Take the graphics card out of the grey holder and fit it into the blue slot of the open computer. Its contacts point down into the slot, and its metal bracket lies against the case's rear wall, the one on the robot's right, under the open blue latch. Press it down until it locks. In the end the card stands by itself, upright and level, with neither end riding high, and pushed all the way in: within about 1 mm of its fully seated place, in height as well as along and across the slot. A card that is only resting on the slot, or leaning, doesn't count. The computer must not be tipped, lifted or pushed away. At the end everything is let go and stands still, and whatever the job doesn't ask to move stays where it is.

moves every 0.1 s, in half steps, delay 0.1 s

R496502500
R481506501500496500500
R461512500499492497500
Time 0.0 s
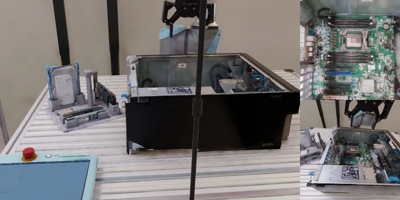C523 R526550477496600507600503508089

R434520501498486496500
R409528505499482495500
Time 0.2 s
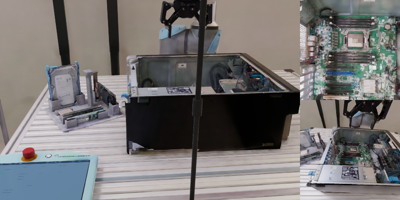C523 R524551477497600507600503509089

R386534509497478494500
R363540517495474492500
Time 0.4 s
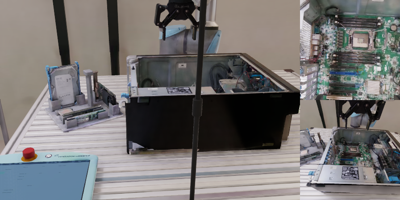C523 R519553477497600507599502513089

R346546525495470492500
R335550535493466491500
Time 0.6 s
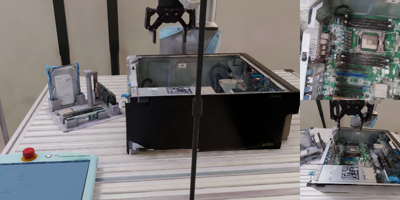C523 R511555478499600506598500518089

R328552548492464493500
R327554558491462495500
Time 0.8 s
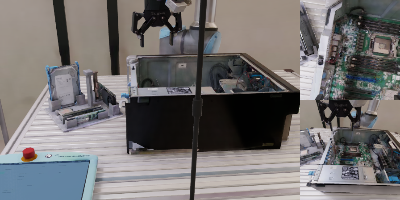C523 R502558480500600505597499524089

R329554566491462495500
R336552573490462497500
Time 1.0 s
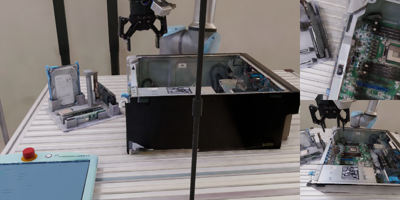C523 R491561483501600503595498532089

R348550578490464497500
R361546578489466498500
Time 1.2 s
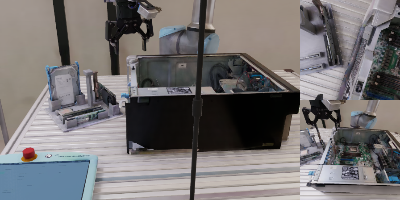C523 R481565487502600502592498539089

R378542577491470499500
R396536571491474499500
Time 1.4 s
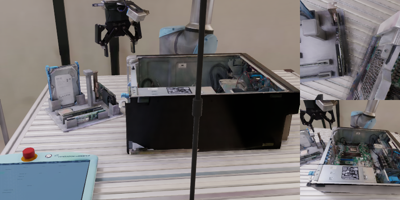C523 R472567492503600500589498546089

R418528561493480500500
R440520546495484501500
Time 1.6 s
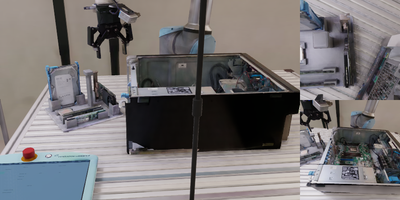C523 R466570496503600498586499551089

R462512529497490501500
R478508517497494501500
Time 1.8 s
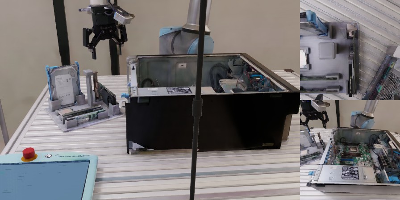C523 R462571499503600497584499554089

R490504508
R495502504
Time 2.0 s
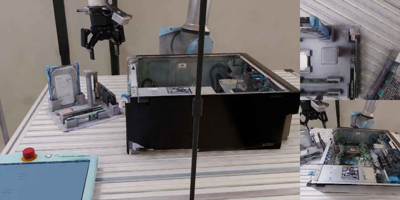C523 R460572500503600496583500555089

hold
hold
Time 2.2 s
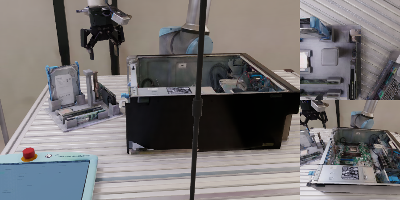C523 R460572501503600496583500556089

hold
hold
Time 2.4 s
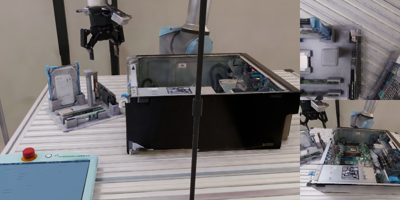C523 R460572501503600496583500556089

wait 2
R495528497
R486590492
R481648489
R484664491503500499500
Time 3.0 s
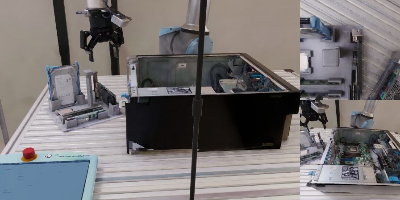C523 R459575500502600496583500556089

R490632494
R497588498
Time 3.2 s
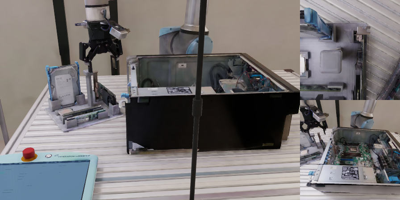C523 R458585500503600496583500556089

R500550500
R500526500
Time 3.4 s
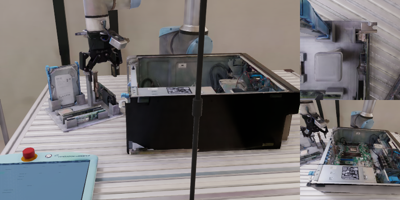C523 R457592500503600496583500556089

R502512501
R502506501
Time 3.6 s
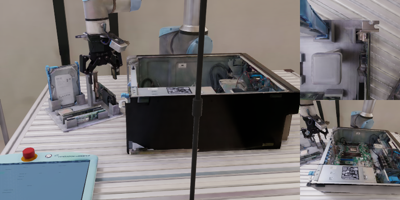C523 R457593500503600497583500556089

hold
hold
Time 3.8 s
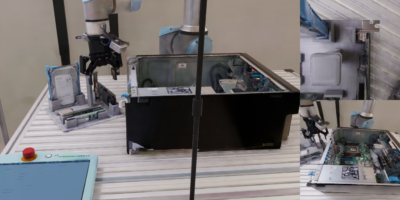C523 R457594500503600497583500556089

hold
hold
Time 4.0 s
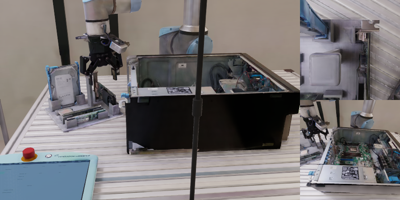C523 R457594500503600497583499556089

hold
R502504501500500500465
R505510503499500502465
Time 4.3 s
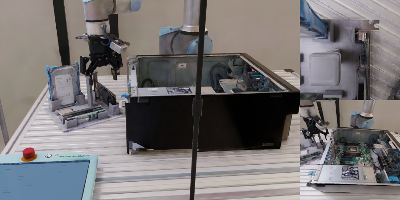C523 R457594500503600497583499556089

R509520505499498502460
R509526508499498502460
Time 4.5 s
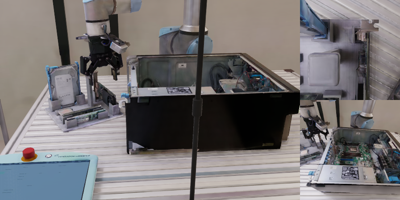C523 R458595500503600497583499556082

R509532508499498502460
R508536507499500502472
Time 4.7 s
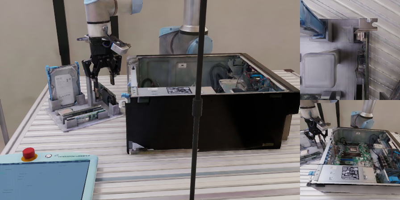C523 R458596500502600497583500556054

R506536506500500500480
R503536502500500500481
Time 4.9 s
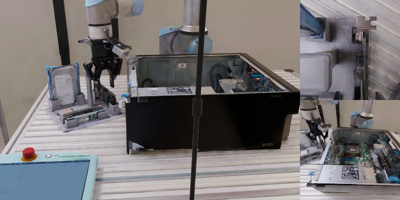C523 R459598501502600497583500556043

R502532501500500500493
R500528500
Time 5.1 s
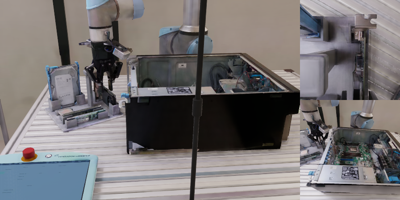C523 R459600501502600497583500556031

R500522500
R500516500
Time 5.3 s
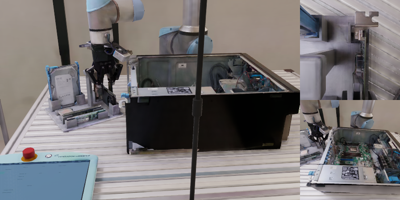C523 R459602501502600497583500556030

R500510500500500500470
R500506500500500500470
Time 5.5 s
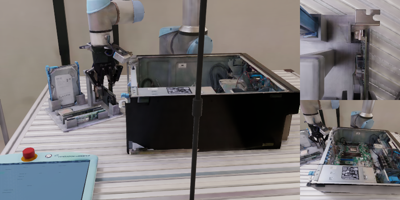C523 R459603501502600497583500556030

R500504500500500500470
hold
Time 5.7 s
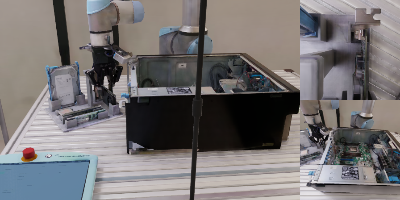C523 R459603501502600497583500556023

R500502500500500500484
R500502500500500500486
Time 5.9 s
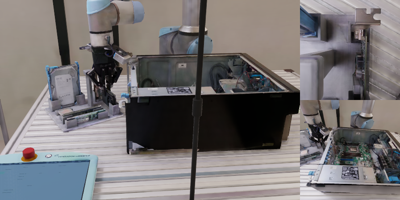C523 R459603501502600497583500556015

R500502500500500500486
R500502500500500500486
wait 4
R502496501
R502492501
R502484501
R502476501
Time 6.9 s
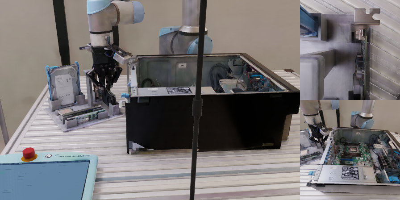C523 R459603501502600497583500556015

R500464500
R498458499
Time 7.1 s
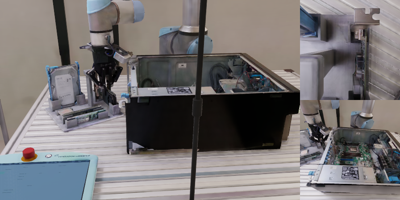C523 R460602501502600497583500556015

R498454499
R498452499
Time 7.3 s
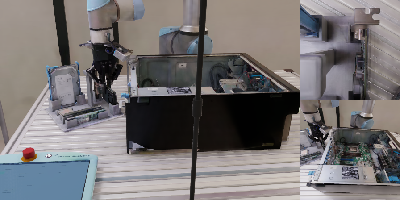C523 R460600501502600497583500556015

R498450499
R497450501
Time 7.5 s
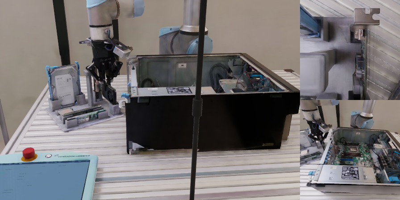C523 R460598501502600497583500556015

R497454501
R497456501
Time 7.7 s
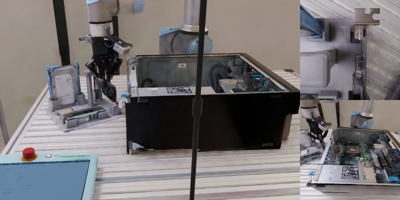C523 R460595501502600497583500556015

R497466501
R498476499
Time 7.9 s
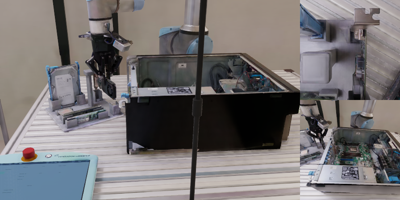C523 R460593501502600497583500556015

R497484498
R497490498
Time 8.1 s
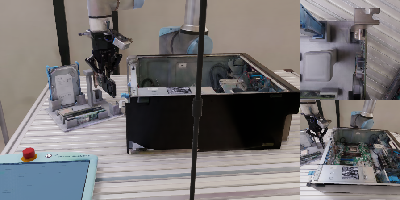C523 R460591501502600497583500556015

R497494498
R498496499
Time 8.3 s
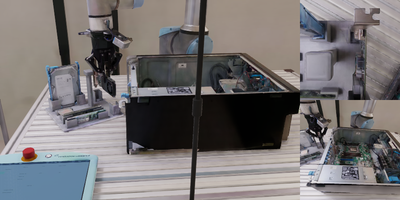C523 R460591501502600497583500556015

R498496499
hold
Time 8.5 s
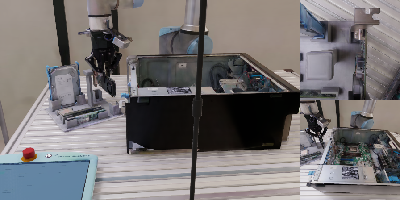C523 R459590501502600497583500556015

hold
hold
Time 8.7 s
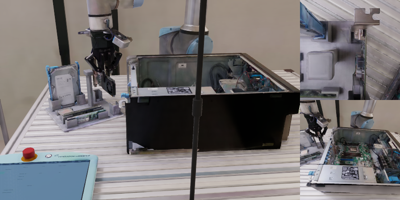C523 R459590501502600497583500556015

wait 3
R501482494
R510434476
R525370457
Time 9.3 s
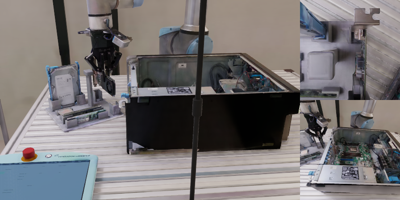C523 R459589501502600497583500556015

R547312444
R565284445
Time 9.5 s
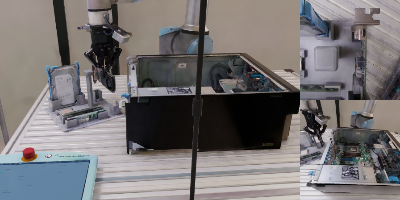C523 R460583499502600497583500556015

R565304457
R553358473
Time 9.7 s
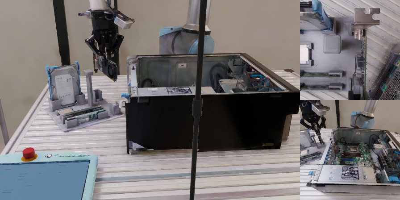C523 R463571495502600497583500556015

R536412486
R520452493
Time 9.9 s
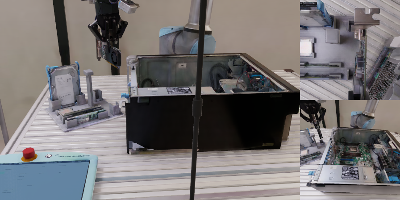C523 R467561493502600497583500556015

R511478497
R505490499
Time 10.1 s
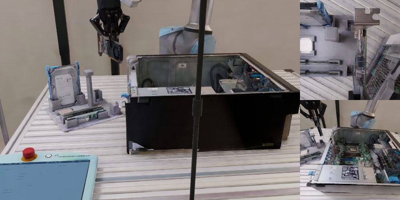C523 R468557493502600497583500556015

R503496499
hold
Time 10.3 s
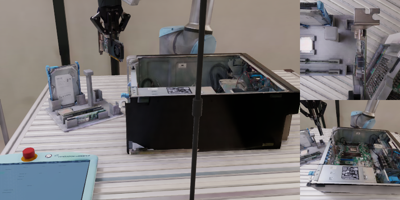C523 R469556492502600497583500556015

hold
R498504499
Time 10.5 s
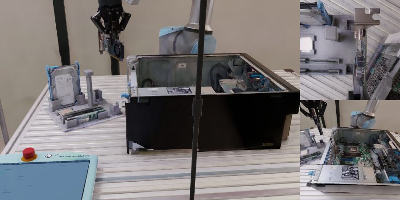C523 R469556492502600497583500556015

R497504501
R497504501
R499504502
R499504502
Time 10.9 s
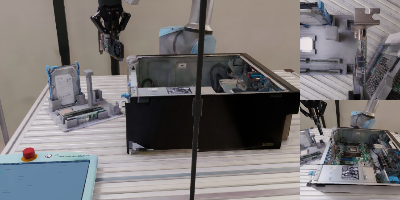C523 R469556492502600496583501556015

hold
hold
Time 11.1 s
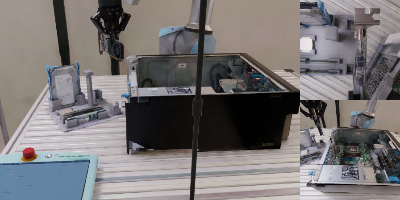C523 R469556492502600496583500556015

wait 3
R511498493500494500490
R539496477498476499490
R580494454499448497490
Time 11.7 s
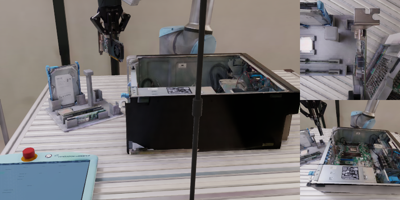C523 R469556492502600497582500557015

R627492433498418496490
R673490418496392495490
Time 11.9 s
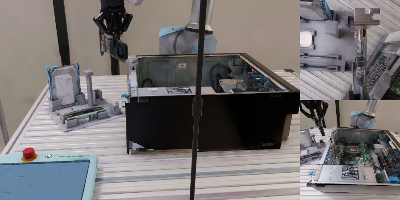C523 R473556490503600497577500564015

R707488415494374494490
R727488422492366493490
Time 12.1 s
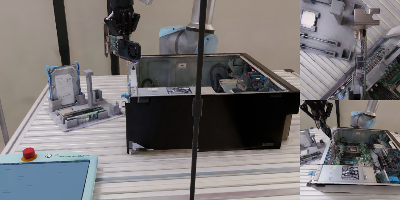C523 R482556485504600497562500578015

R727486438492368493490
R706488454494382494490
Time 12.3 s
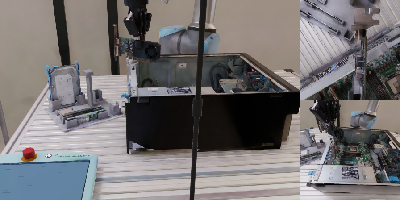C523 R495555480507600497538500592015

R663490471496408495490
R610492483498440496490
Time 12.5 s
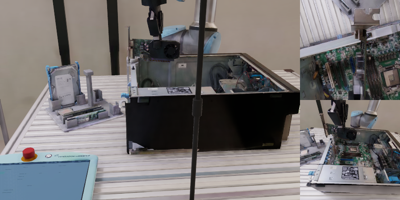C523 R508555477509600498514501599015

R565494492499464497490
R535496495498482499490
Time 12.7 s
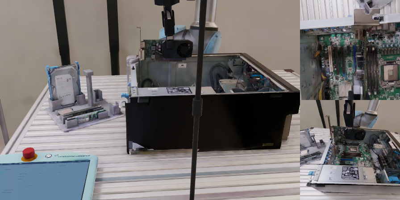C523 R516554476510599498499502600015

R517498498498492499490
R508498498
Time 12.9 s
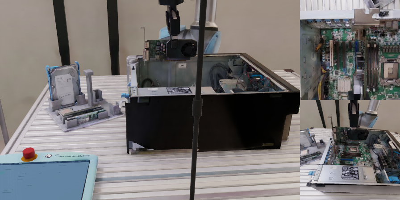C523 R518554476510599499494502600015

R504498498
hold
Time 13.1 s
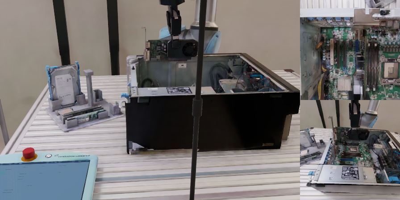C523 R519554476511599499493502600015

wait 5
R497520498
R490568489
R481632484
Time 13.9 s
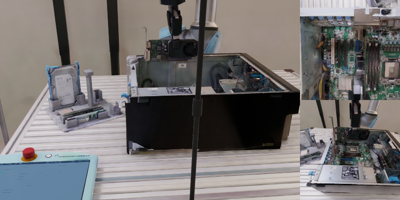C523 R519554475511599498493503600015

R476692486502500501490
R477730496
